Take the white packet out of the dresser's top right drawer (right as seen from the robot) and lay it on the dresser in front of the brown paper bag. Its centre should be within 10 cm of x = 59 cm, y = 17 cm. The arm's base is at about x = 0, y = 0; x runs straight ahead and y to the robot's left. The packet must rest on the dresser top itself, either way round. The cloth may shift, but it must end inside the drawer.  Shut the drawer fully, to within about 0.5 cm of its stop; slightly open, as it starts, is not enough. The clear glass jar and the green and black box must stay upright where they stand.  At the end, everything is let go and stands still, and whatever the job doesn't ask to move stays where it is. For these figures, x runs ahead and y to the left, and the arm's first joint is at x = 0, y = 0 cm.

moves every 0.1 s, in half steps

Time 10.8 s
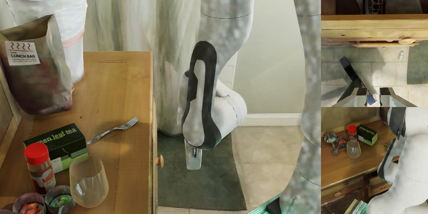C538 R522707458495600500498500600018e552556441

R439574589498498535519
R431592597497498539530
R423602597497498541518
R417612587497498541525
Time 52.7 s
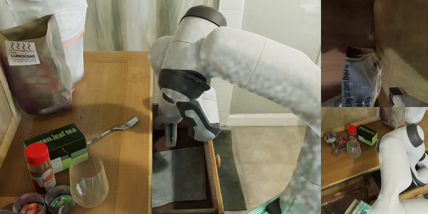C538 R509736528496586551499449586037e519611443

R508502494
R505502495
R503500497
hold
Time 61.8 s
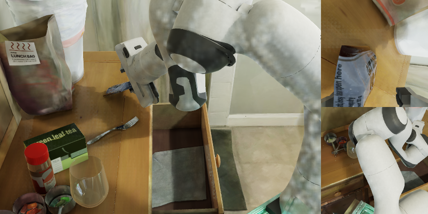C538 R475673507457570557457429555053e525573412

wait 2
R504510493495500496500
R508518488490500493500
R511526482486500490500
R514528481482500489500
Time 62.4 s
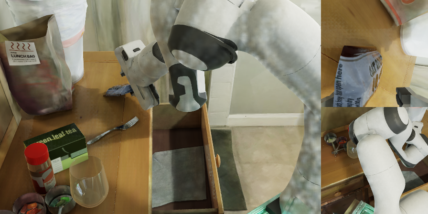C538 R476676505460574555453432557053e526571413

R518528482480502490500
R518526482479502492500
R521518477481506493500
R527512470481508495500
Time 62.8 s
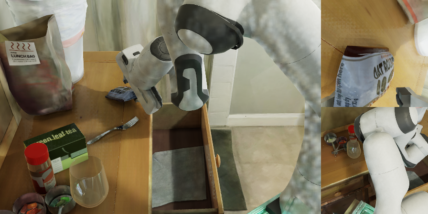C538 R479680502466580549449440562053e530567417

R532504461481510495500e549448524
R538500453481510495500e553446517
R531498463487508496500
R523496477490506499500
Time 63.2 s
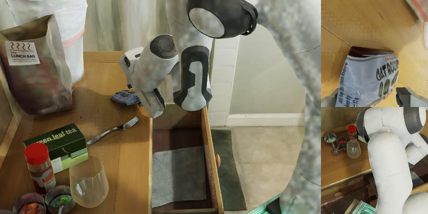C538 R482680497470584545449446567053e535561419

R515498490494504500500
R509502496
R508504500
R506504500
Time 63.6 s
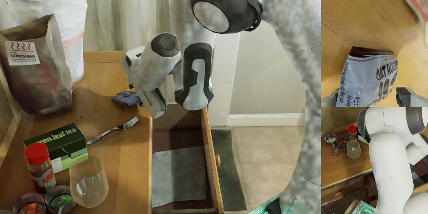C538 R483680495470585544449447568053e537559419

R506504502
R504502501
hold
hold
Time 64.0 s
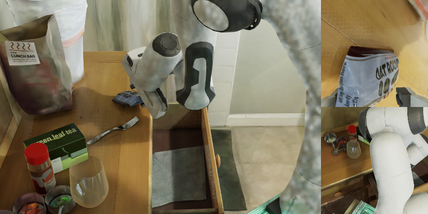C538 R484680496471585543450448569053e537559420

hold
hold
hold
hold
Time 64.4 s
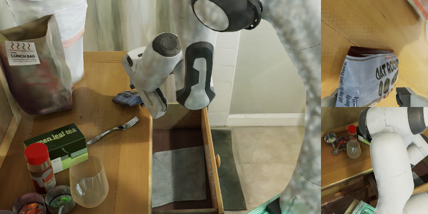C538 R484680496471585543450448569053e538559421

R492504506491500493507
R487510509484500489507
R482498518484500489506
R481488530486500492508
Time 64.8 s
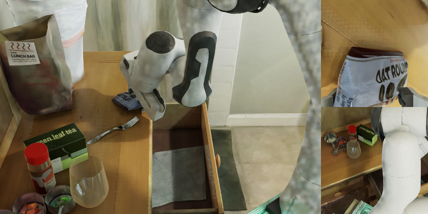C538 R483683495475590536448456574060e544556430

R484484529490500493508
R483496524483496487506
R480508519476496481508
R474518520471496479508
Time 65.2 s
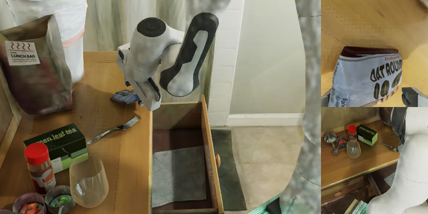C538 R481680498480593530447464577067e554553440

R474520518468496481510
R475524516468496481507
R484530498473498486505
R492534483478498490500
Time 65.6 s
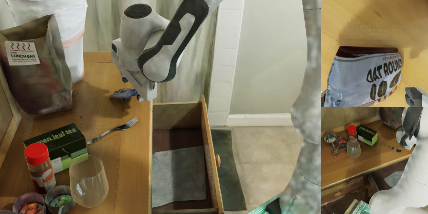C538 R480678500491598518444480580075e559554446

R502536471481498495500
R510534465483498495500
R508530473487498496500
R508528479490498497500
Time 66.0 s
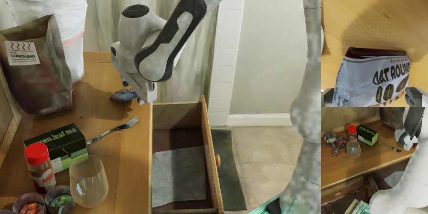C538 R480679497493599513443485581075e560554447

R504526485492498500500
R503524488492498500500
R503522488492498500500
R503522490492498500500
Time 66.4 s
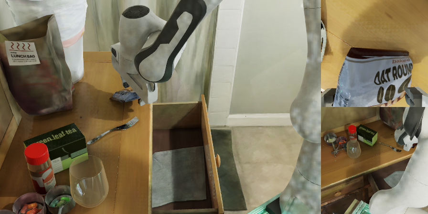C538 R481680497494599513443486581075e560554447

R500522492494500500500
R499518496
R497512497
R496506501
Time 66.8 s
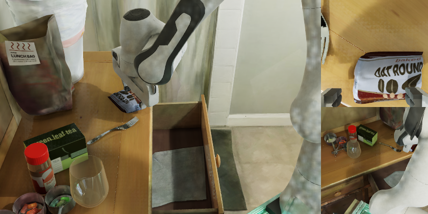C538 R482682495494599509442489581075e559555448

R495502503
R495498505
R493498504
R495498505
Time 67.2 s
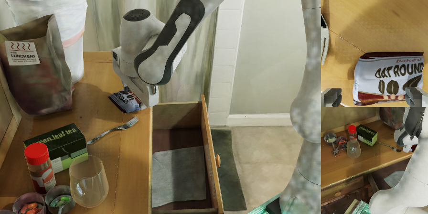C538 R481682495494599509442489581075e559555448

R495498503
R497500503
hold
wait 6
R508474500
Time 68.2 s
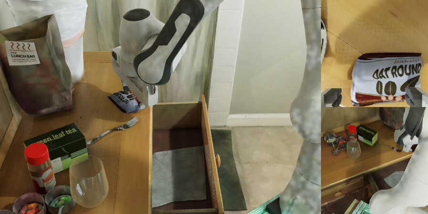C538 R481682496493599510443488581075e559555448

R515448500
R557442491499508498493
R597442480497516497493
R641462465496522493484
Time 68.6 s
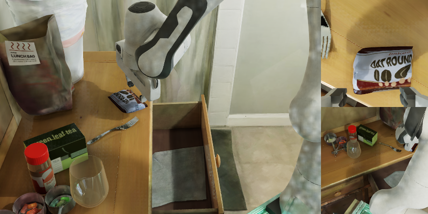C538 R485678497492599509447489584063e563552445

R669478454494526492495
R677494448494528492484
R677504446495530495495
R672520449497530495484
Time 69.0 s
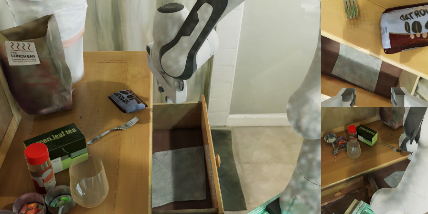C538 R508679493497600505460494591042e570546440

R667534454499530496495
R660548458499530498485
R651558460497532497495
R644564460497532497485
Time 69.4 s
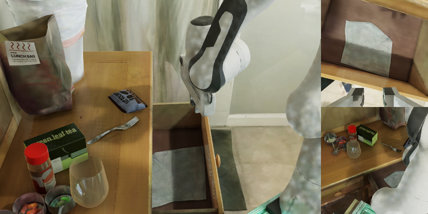C538 R530687489499600503473497596022e574545440

R639570463497530497495
R631578464496530499487
R624586465496530499500
R605598467494526498493
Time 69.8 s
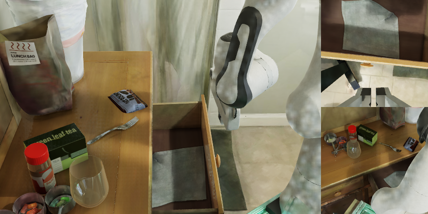C538 R551699486500600502487498599005e575549448

R588608469494522498500
R558618473496516499494
R536624477496512499500
R513630485498508499500
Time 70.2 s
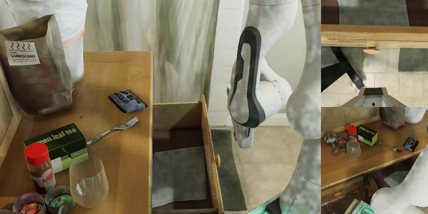C538 R562714483500600500495500600000e570561462

R500632492
R490632497
R486630498
R467600499
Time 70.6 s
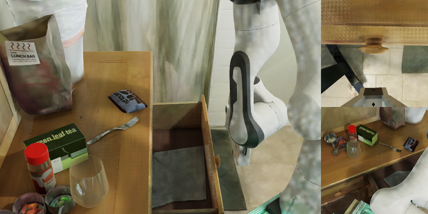C538 R561731482500600499495501600000e561578472

R452574501
R437542501
R430518499
R426504496489504503500
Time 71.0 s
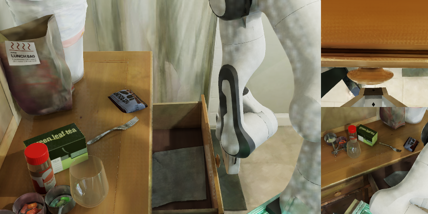C538 R554739483500600500495500600000e556587474

R429500492479504502500
R427496492463506504500
R421490494454504508500
R411484498452504515500
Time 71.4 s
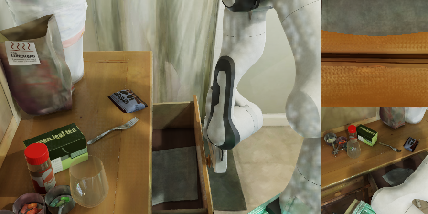C538 R544740481499598483497517598000e565586477

R409482499454502522500
R406484502469502535500
R402492501484502543500
R401496499494504550500
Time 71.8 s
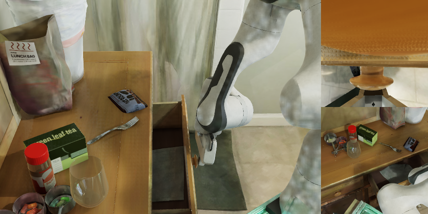C538 R533738481483593468495532595000e584590484

R397498496499504554500e603588533
R395498497503506557500
R395496497503508557500
R395494497502508559500
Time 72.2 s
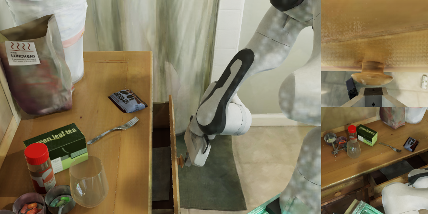C538 R521739481460586469491530595000e597602488

R395494497502508559500
R397492498501508554500
R399490498502508551500
R409490499502506538500
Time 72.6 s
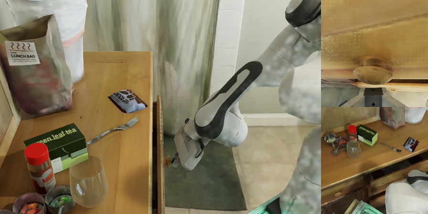C538 R510739481440575471488527595000e608618488

R415490499501504525500
R426490498502502515500
R432488499502500509500
R444488499503498505500
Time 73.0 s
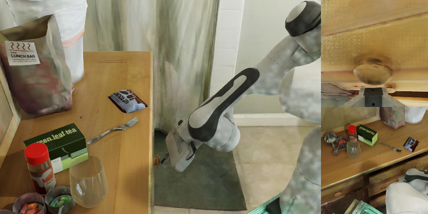C538 R502739480434570473488526596000e609625488

R452488499
R461488499
R465488498
R467488499
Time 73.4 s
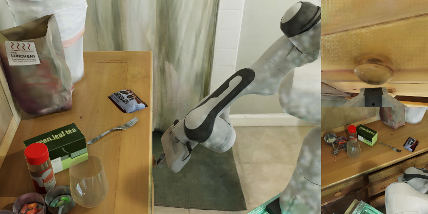C538 R499739480435570473486525596000e606625488

R465488498
R465488498
R463488498
R463488498
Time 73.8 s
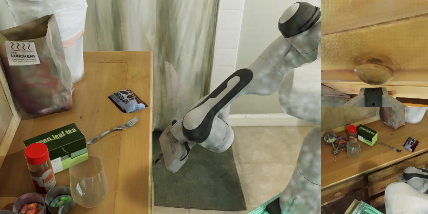C538 R498739480435570473486525596000e604626488

R463488498
R467488499
R471488498
R473488499
R473488499
R473488499
R473488499
R473488499
R473488499
R467488499
R463488498
R459488499
R455488498
R455488498
R455488498
R455488498
R455488498
R455488498
R455488498
R455488498
R455488498
R482488499
R506488500
R535482500498502501514
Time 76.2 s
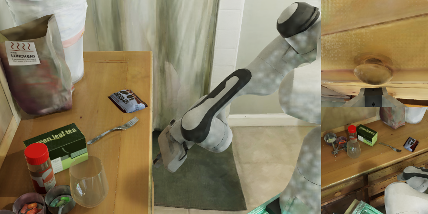C538 R497739481434570473487525596001e605626488

R565476500498502501511
R576466495499500502527
R578458489499496502516
R573452483500494500528
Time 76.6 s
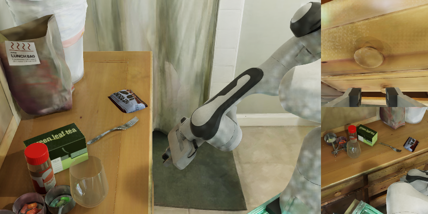C538 R505737483432569476491525596032e613625486

R568448482501492498517
R566448479499490498526
R566450479499488496516
R552458479499488496510
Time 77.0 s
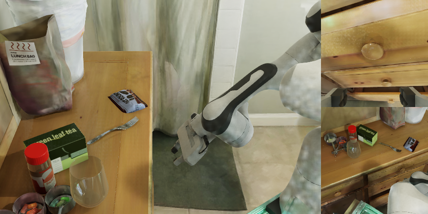C538 R513733483431569476491525596062e621621484

R535466481499490496500
R521474479499490496500
R510478478501490498500
R508480479501490498500
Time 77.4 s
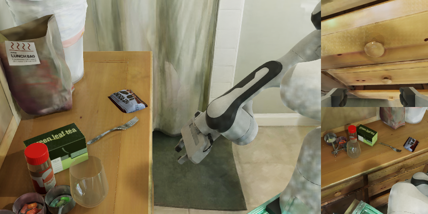C538 R515732483432569475491525596062e624619483

R509482482501490498500
R510484486499492496500
R510488493
R507492498
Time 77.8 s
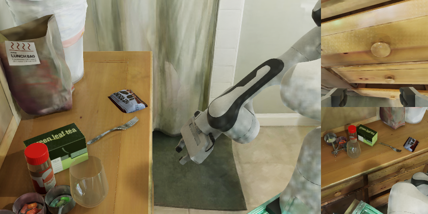C538 R516730481434570473486525596062e624616483

R502496501
hold
hold
R496502501
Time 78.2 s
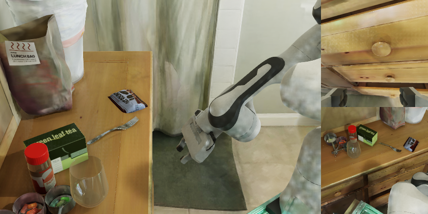C538 R517729481434570472486525596062e624615483

R496502501
R496502501
R496502501
R496502501
R496502501
R496502501
R496502501
R498502501
R498502499
R498504499
hold
